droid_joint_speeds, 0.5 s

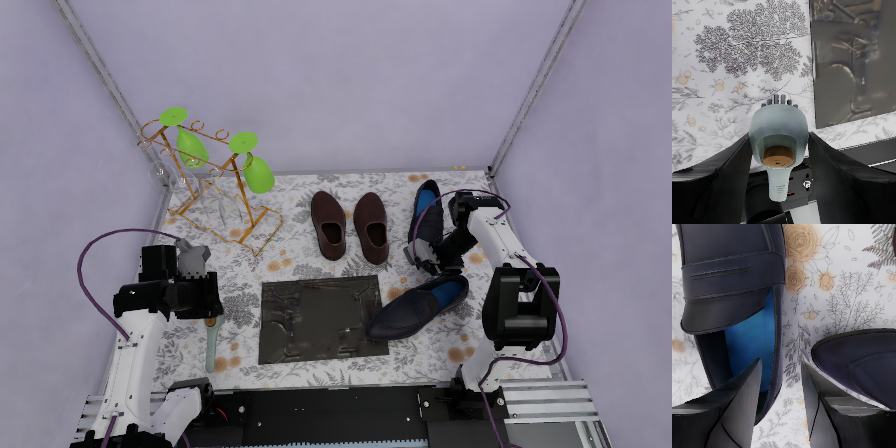R joints -2 102 81 -79 -26 -110, 297 -272 123, -13 43 -89, 96 28 -1, 31. L joints 7 59 54 -62 17 5, 199 284 158, 43 -22 -88, -8 -97 21, 43. Camera -123 -7 973, 56 -1 -83, -2 -100 0

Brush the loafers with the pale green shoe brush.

[-0.02, 0.07, -0.30, 0.33, 0.00, -0.02, 0.67, 0.00, 0.00, 0.00, 0.00, 0.00, 0.00, 1.00]
